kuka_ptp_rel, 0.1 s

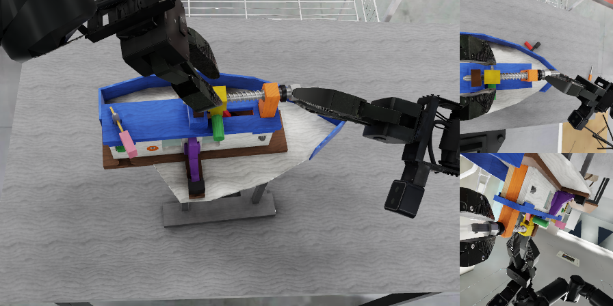R joints -35 -51 36 -72 83 -51 -57, 491 -163 290, 24 96 15, -43 -3 90, 23. L joints -91 26 -75 -95 52 67 -47, 485 -43 321, 2 -50 -87, -100 -4 0, 36. Camera 153 3 867, 40 -10 -91, -6 -99 8

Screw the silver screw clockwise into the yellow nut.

R: PTP_REL {A1 -0.97, A2 0.08, A3 0.05, A4 1.47, A5 -4.09, A6 -4.03, A7 4.49}
R: GRIP(16.4)
L: GRIP(36.2)
